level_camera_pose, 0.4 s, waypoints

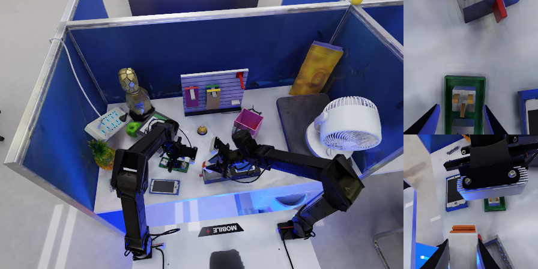R 31 801 396, -85 53 1, 17 25 95, 26. L -92 894 454, 30 95 -6, -21 0 -98, 44. Camera 939, 0 83 56, 100 0 0
R508700349415553501517525595026 L477724363530595494479500402044

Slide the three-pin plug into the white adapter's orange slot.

R508700349415553501517525595000 L478728363529595493477500403044
